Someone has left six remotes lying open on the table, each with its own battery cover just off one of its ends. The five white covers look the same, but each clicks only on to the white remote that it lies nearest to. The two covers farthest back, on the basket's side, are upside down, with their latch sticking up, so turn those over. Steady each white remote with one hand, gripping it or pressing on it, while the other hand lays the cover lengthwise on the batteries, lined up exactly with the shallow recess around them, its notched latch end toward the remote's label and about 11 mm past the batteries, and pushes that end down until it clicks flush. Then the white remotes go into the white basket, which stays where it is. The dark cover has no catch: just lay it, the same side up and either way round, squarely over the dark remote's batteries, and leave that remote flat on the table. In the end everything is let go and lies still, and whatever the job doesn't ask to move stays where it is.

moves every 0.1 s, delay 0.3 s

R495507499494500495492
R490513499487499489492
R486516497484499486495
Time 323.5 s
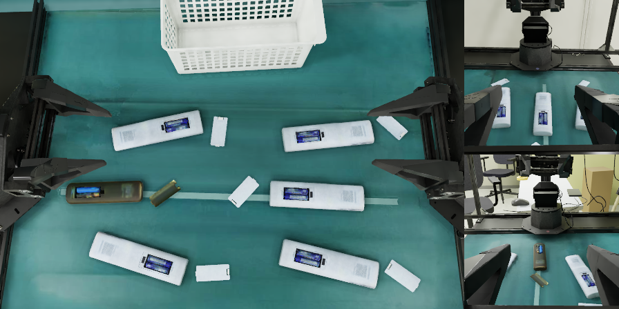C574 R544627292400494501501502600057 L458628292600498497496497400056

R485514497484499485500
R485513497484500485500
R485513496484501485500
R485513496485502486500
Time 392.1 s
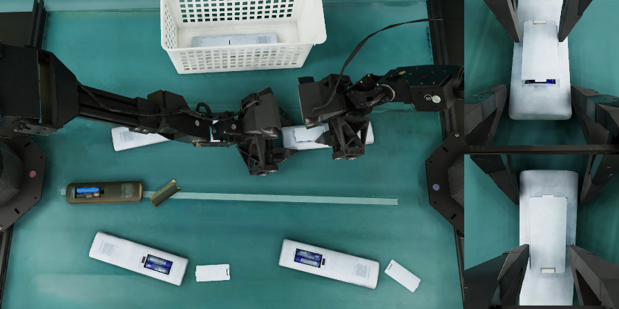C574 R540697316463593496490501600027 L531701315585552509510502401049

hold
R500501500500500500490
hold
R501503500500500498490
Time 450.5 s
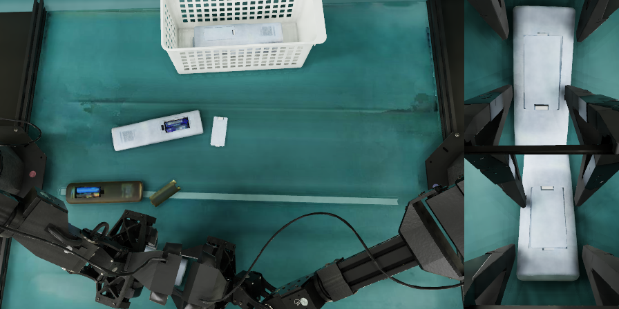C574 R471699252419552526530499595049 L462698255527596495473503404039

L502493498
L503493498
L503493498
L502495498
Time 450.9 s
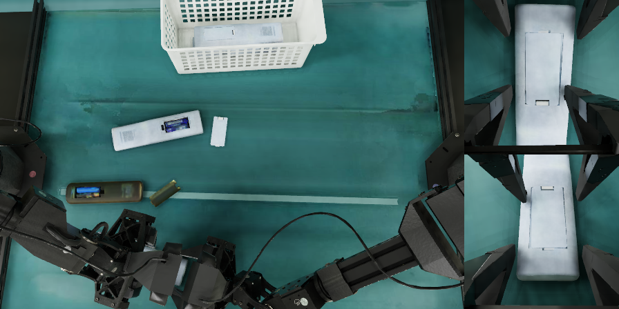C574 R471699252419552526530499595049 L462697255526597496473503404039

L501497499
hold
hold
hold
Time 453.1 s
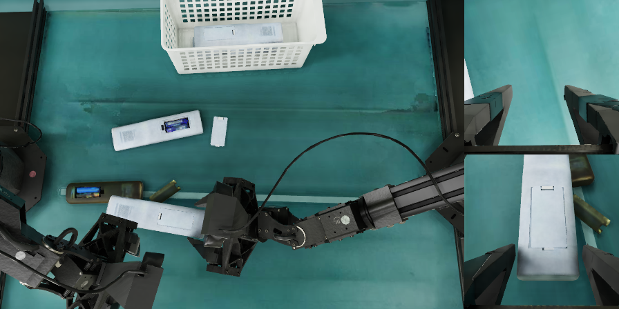C574 R482682273421560514517500598049 L459677251527596494472502404039

R514485538499497500490 L499499496
R513486536 L499499497
R513486538498498501490 L500499498
R514486538
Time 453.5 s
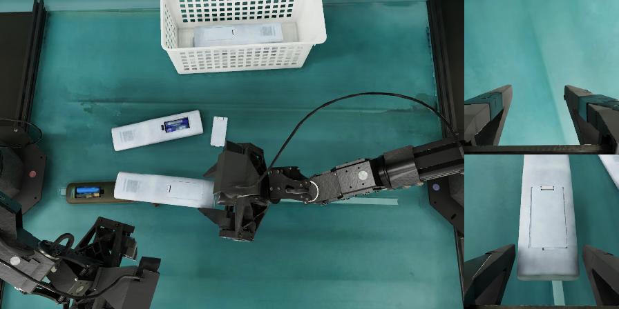C574 R487678285421561509513501599049 L458677249527596494472502404039

R514487535498498501490
R514488536
R514488537499498501490
R514489536
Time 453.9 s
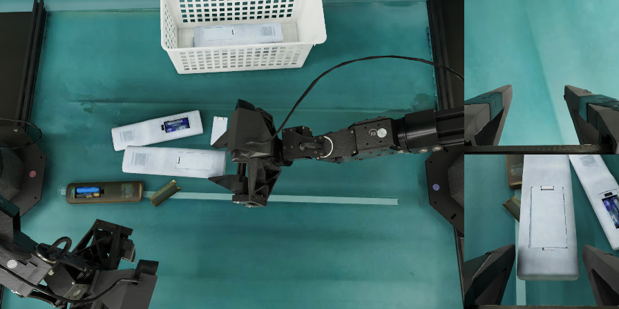C574 R491673297421561506510503599049 L457676249527596494472502404039

R514488536500499501490
R514488536500498502490
R514488535
R515488537499500502490
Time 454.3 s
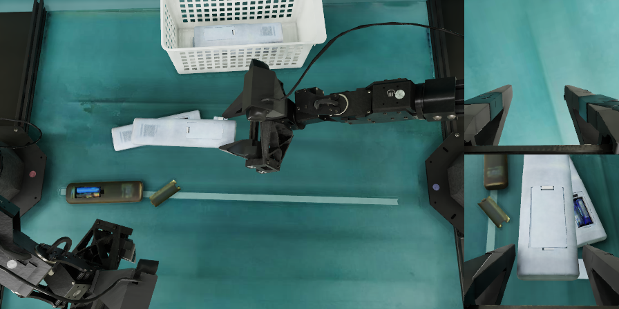C574 R495668309420560504508504600049 L457676249528596495472503404039

R515488536
R513489534499499502490
R512489537500499502490 L499500499
R512487539 L498499497
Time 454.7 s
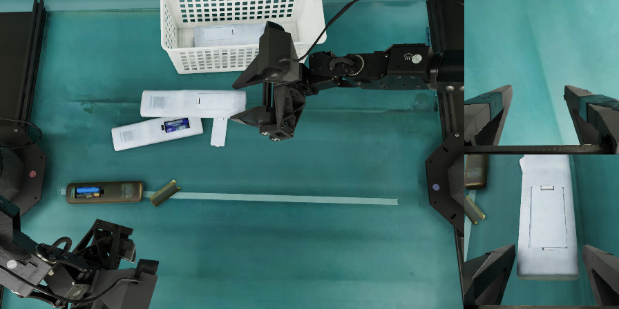C574 R500664321419558502505503600049 L457676249528596495472503404039

R511487537501499502490 L497500497
R511489539 L496500496
R512493540500498502490 L496500496
R511497538 L496499496
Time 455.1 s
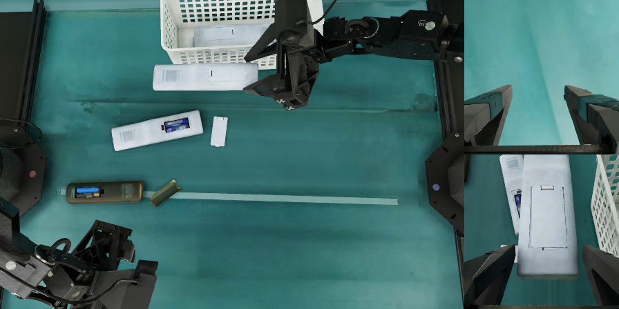C574 R505662333418558501504503600049 L457676248528596495473502404039

R512499539499499500490 L496499497
R511499540500498500490 L496499497
R511500539 L497499497
R512501540499497500490 L498499498
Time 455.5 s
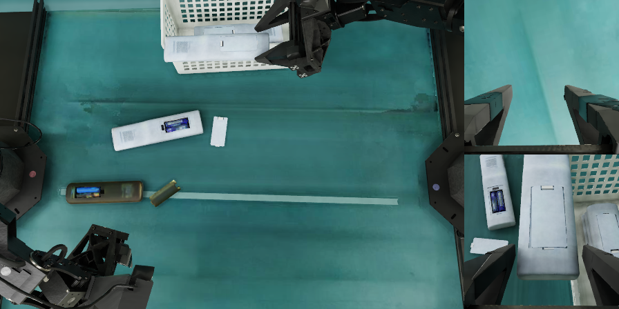C574 R510659345418557500501502600049 L456676247527596495473502404039

R511501539499497500490 L499498499
R511502537499497500490
R507500525
R502507517500498494490
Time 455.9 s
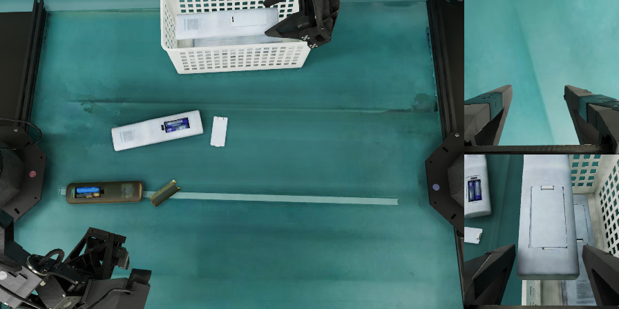C574 R514660358418557497497501600049 L455676246527596495472503404039

R498513512500498489490
R497515509500498488490
R496510504499498492490
R495508502500499493490
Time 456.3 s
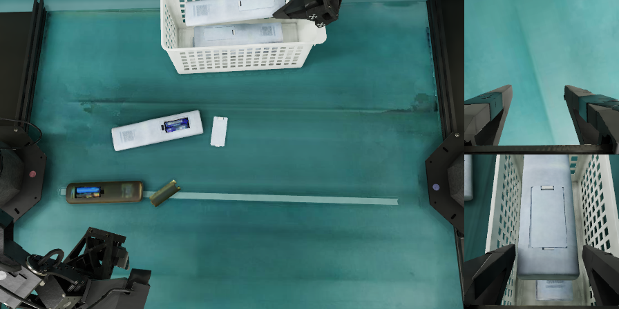C574 R517662367421562495494501600049 L455676246527596495473503404039

R494508500500501494490
R493508499500501494490
R494507499500501494490
R494506500500500494490
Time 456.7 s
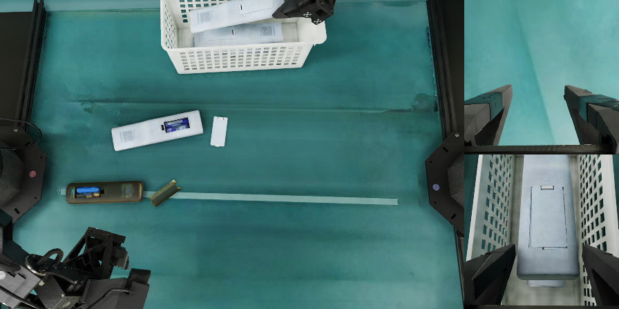C574 R517666369430571494493501600049 L455675246527596495472503404039

R494506501501500494490
R495505500500501496490
R496502500
R496500499
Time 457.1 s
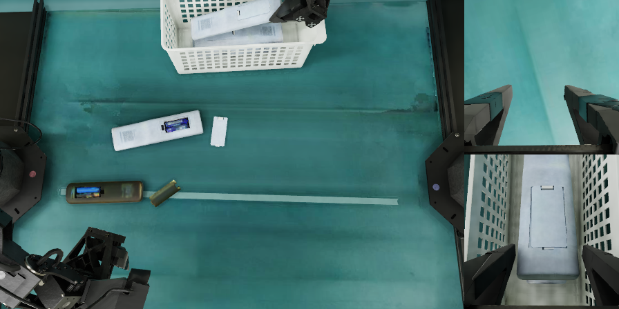C574 R516669368435576495494501600049 L455675246527596495472503404039

R496499500
R496499500
R496499500
R497499500
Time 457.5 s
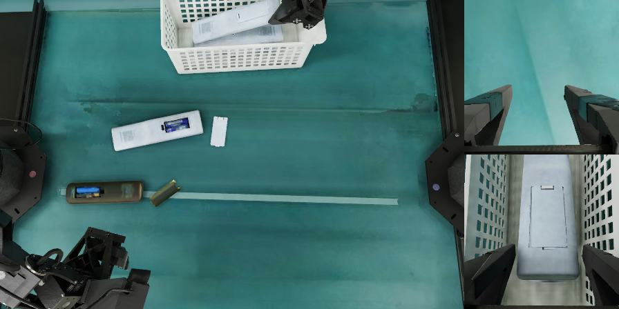C574 R516670368439579496493500600049 L455675246527596495472503404039

R498499500
hold
hold
hold
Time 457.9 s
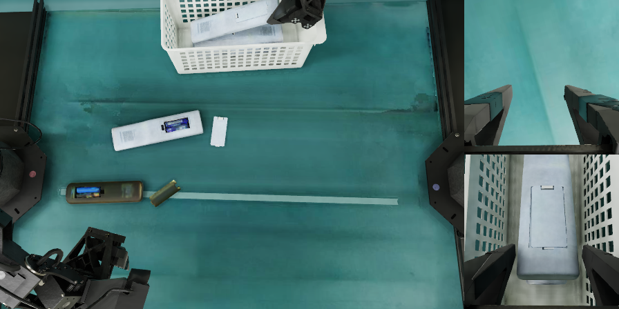C574 R515670368438579496494501600049 L455675246527596495472503404039

hold
R502507500500499494490
R504515499500499489490
R506521499500499485490
R508525498501498483490
R509521499501498487490
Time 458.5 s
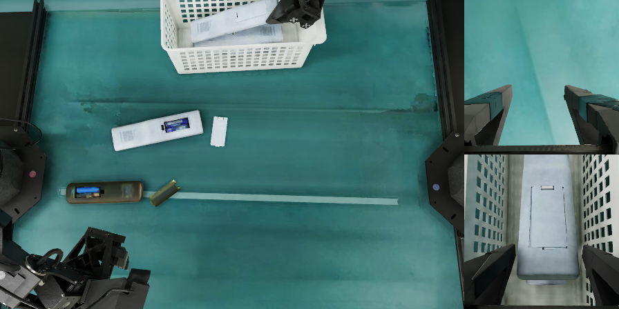C574 R515671369440580496495501600049 L455675246527596495472503404039

R508519499501499488490
R508518499501499488490
R509519499501499488490
R507514500501499491490
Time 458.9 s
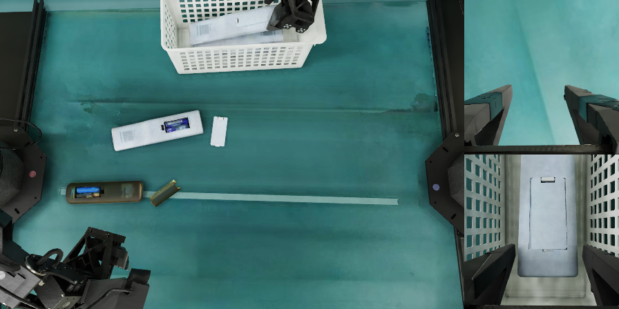C574 R516676368453588496495502600049 L455675246527596495472503404039

R507512500501499492490
R507513500501499492490
R507514500502499492490
R508514500502500491490
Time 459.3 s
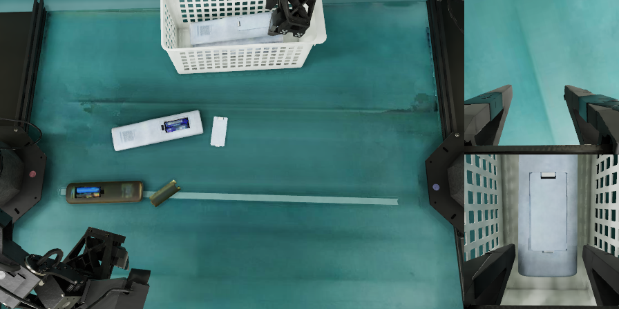C574 R517680368462592496495502600049 L455675246527596495472503404039

R508513500502500491490
R508510501501500493490
R507508502501499495490
R507506502500499497490
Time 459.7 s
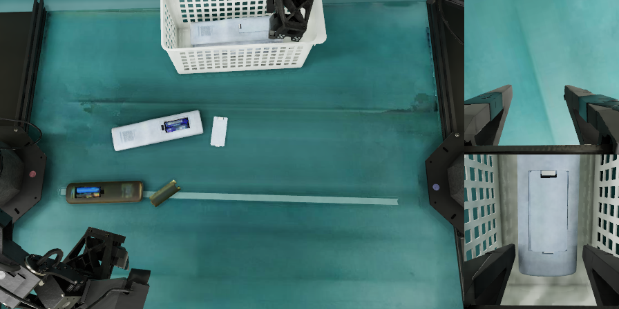C574 R517683368469595498496501600049 L455675246527596495472503404039

R505505502
R505504502
R505504502
R505503502
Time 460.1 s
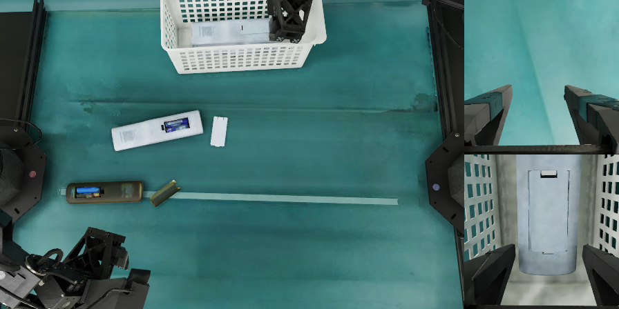C574 R518685368472596498496501600049 L455675246527596495472503404039

R504503501
R504503501
R503502500
R503502501
R502502500
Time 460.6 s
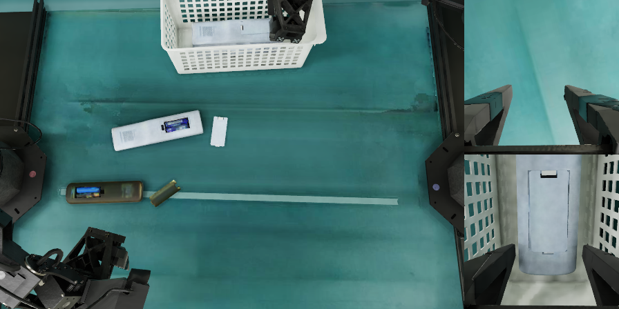C574 R518685368473596498496500600049 L455675246527596495472503404039

R502502500
R502502500
R501502500500500500514
R502502500500500499509
R500500500500501500507
R497496500
R497496500
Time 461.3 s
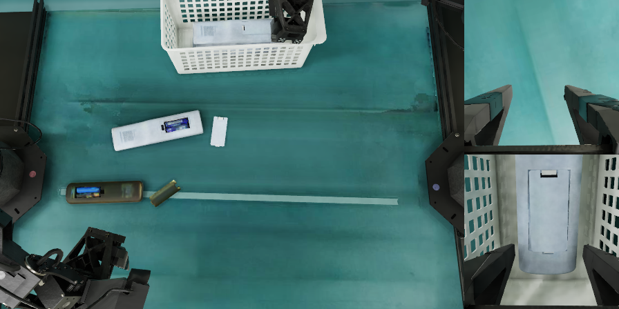C574 R519686368475597498495501600053 L455675246527596495472503404039

R497496500
R498496500
R498496500
R498497500
R498497500
R498497500
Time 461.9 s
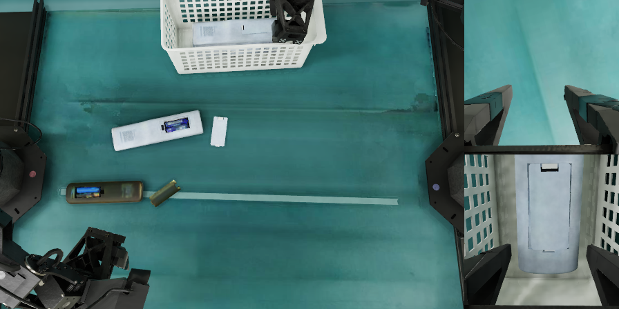C574 R520686368475597498495501600056 L455675246527596495472503404039

R499497500
R499497500
R499497500
R499497500
R499498500
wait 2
R499479500501502500500
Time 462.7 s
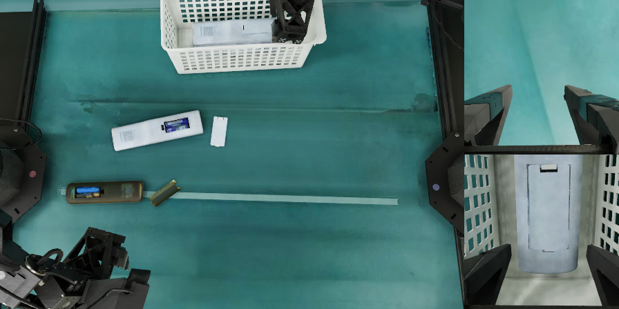C574 R520686368475597498496501600056 L455675246527596495472503404039

R500461500501505500500
R499454500502511501500
R499458500503517502500
R498464498503520502500
R497466496503520502500
R494472491502520502500
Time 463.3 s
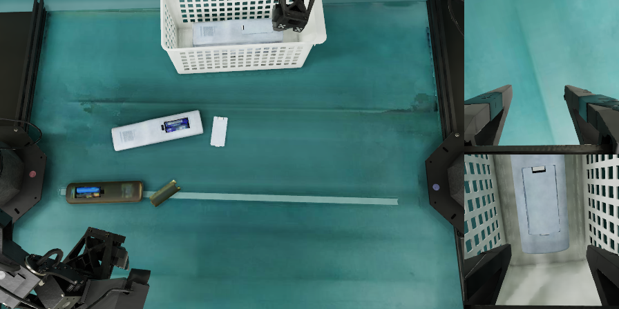C574 R520674369474596503508499600056 L455675246527596495472503404039

R492476487501520502500
R487486476500520500500
R483492468499520499500
R481499463499517499500
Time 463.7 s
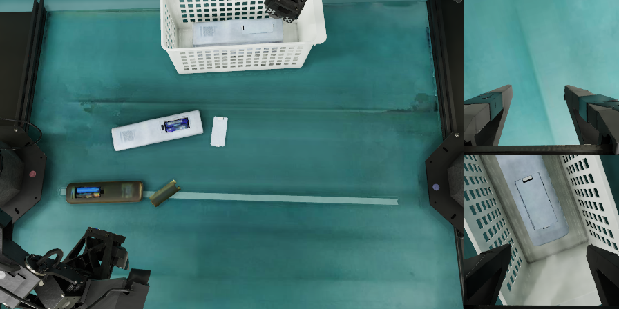C574 R519662367473596512536498593056 L455675246527596495472503404039

R480503462499515499500
R484504468500513498500
R485508468500513498500
R484510468501515498500
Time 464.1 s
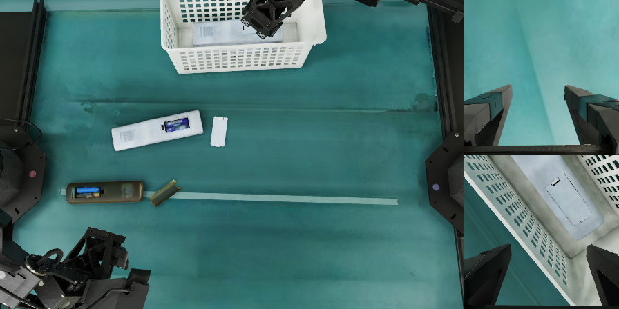C574 R513659356477596517559500581056 L455675246527596495472503404039

R486512473501512498500
R485518472501513497485
R485523472501516497485
R488521478501512497491
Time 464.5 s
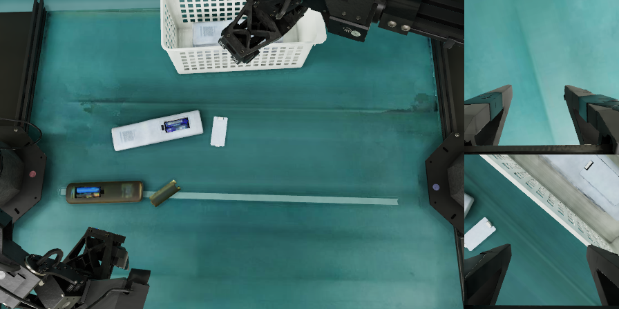C574 R507659344480596521574501567056 L455675246527596495472503404039

R488525478502512497500
R488529479503516497500
R491525483503511497500
R491529482504511497500
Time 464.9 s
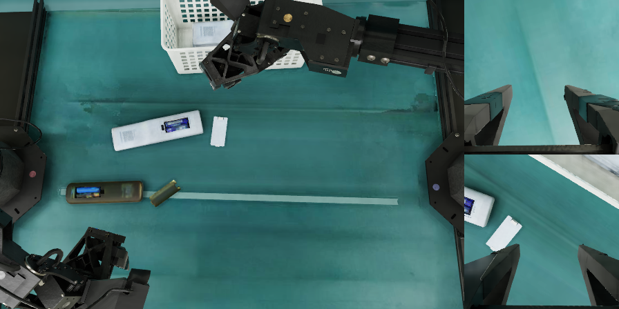C574 R503663335484596524585501552042 L455675246527596495472503404039

R490533483505515497500
R492529486504512497500
R492530483505511497500
R491534483506515498500
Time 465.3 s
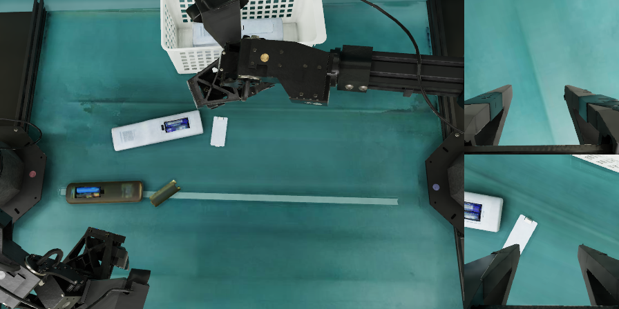C574 R499670328490595529594499535042 L455675246527596495472503404039

R493529487506511498500
R494528487506509499500
R494527489506510500500
R495528490506510499500
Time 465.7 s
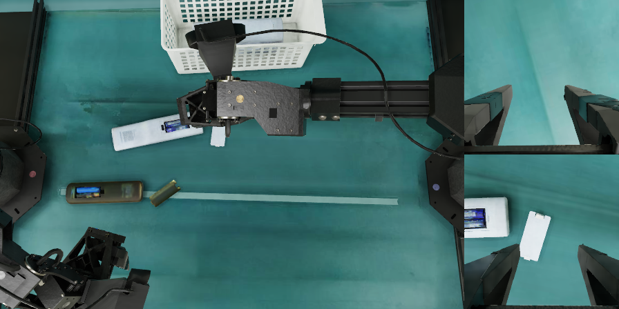C574 R496679322496594535599498516042 L455675246527596495472503404039

R497522493505506499500
R499519496505505499500
R500518500505506499500
R500518501505505498500
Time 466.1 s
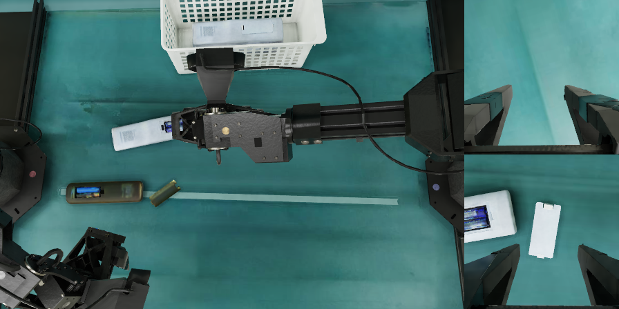C574 R494686318499592540600500503042 L455675246527596495472503404039

R500517500504504498500
R500515499504503498500
R501515500504503498500
R501515499504503498500
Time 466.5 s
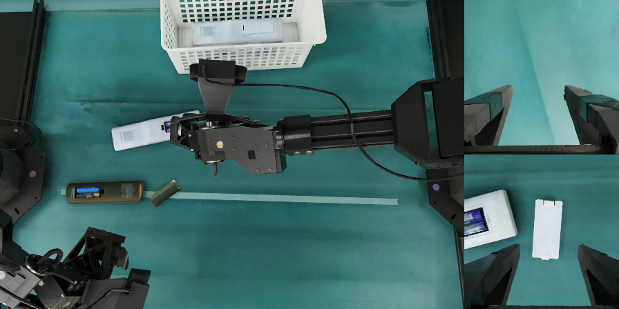C574 R493690317501590543600501494042 L455675246527596495472503404039

R501514500503503499500
R502511501503501498500
R501508501503499498500
R501507501502499498500
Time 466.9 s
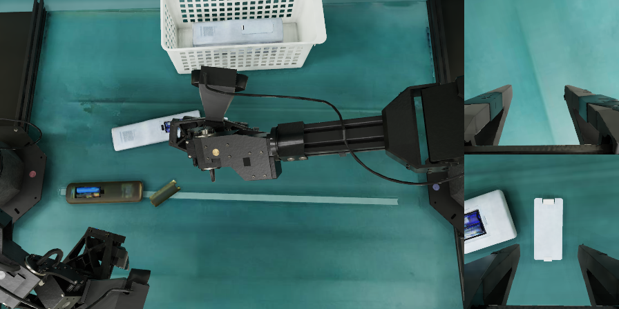C574 R493693316503589545599502489042 L455675246527596495472503404039

R502507501502499498500
R501507501502499498500
R501507501502499498500
R502505501
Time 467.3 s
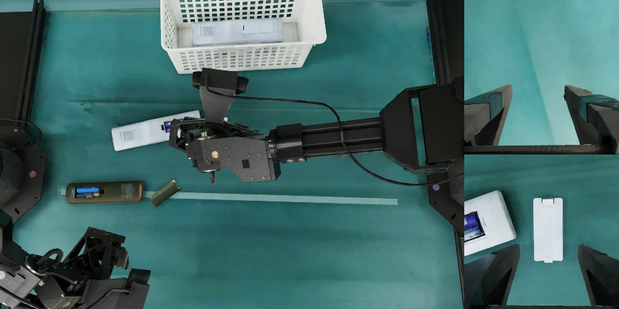C574 R493693316504589545599502487042 L455675246527596495472503404039

R501503500
R501502500
hold
hold
